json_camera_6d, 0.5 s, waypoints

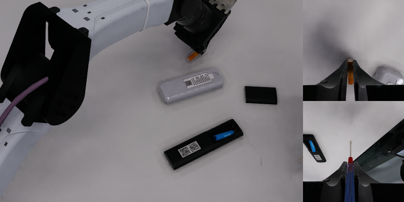R 275 54 641, -11 59 80, 47 74 -48, 13. L 109 -119 866, 44 11 89, 68 62 -40, 9. Camera 696, 0 -53 -85
{"right": {"position": [0.275, 0.054, 0.641], "rotation": [0.874, -0.329, 0.356, 0.474, 0.739, -0.479], "gripper": 0.013}, "left": {"position": [0.109, -0.119, 0.866], "rotation": [0.594, -0.780, -0.197, 0.676, 0.617, -0.404], "gripper": 0.009}}

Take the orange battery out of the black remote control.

{"right": {"position": [0.275, 0.054, 0.641], "rotation": [0.874, -0.331, 0.356, 0.475, 0.737, -0.480], "gripper": 0.000}, "left": {"position": [0.102, -0.116, 0.876], "rotation": [0.605, -0.774, -0.188, 0.675, 0.623, -0.395], "gripper": 0.034}}
